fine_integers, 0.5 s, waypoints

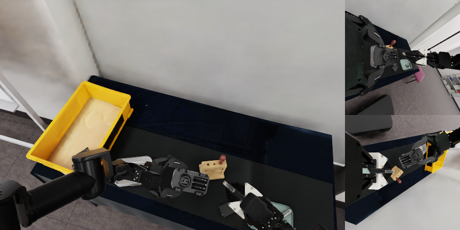R 479 -99 182, 51 45 -73, 85 -42 33, 13. L 452 61 194, 29 -79 -53, -90 -5 -43, 76. Camera 179 20 1058, 51 17 -84, 31 -95 0
47883,-9885,18217,-23254,-16485,-11171,1300,45175,6075,19357,16064,-19124,12990,7609

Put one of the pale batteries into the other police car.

44544,-7327,19040,-22030,-17539,-11070,0,45160,6069,19350,16061,-19127,12990,3571
